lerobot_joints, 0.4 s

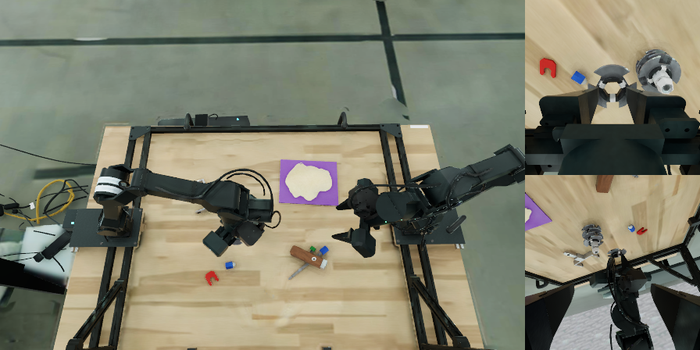R joints 22 58 61 -49 17 35, -56 -177 268, 2 72 -70, -94 26 24, 80. L joints -6 112 91 -67 4 37, -38 88 113, -8 -1 -100, 75 -66 -5, 34. Camera -291 4 1042, 43 1 -91, -1 -100 -1
{"right_j1.pos": 22.0, "right_j2.pos": 57.8, "right_j3.pos": 60.6, "right_j4.pos": -49.0, "right_j5.pos": 16.6, "right_j6.pos": 35.4, "right_grip.pos": 100, "left_j1.pos": -6.5, "left_j2.pos": 112.0, "left_j3.pos": 90.5, "left_j4.pos": -67.3, "left_j5.pos": 4.2, "left_j6.pos": 37.0, "left_grip.pos": 42}

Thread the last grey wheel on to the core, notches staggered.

{"right_j1.pos": 22.0, "right_j2.pos": 57.8, "right_j3.pos": 60.6, "right_j4.pos": -49.0, "right_j5.pos": 16.6, "right_j6.pos": 35.4, "right_grip.pos": 100, "left_j1.pos": -1.1, "left_j2.pos": 122.9, "left_j3.pos": 111.9, "left_j4.pos": -78.4, "left_j5.pos": -1.0, "left_j6.pos": 54.2, "left_grip.pos": 0}
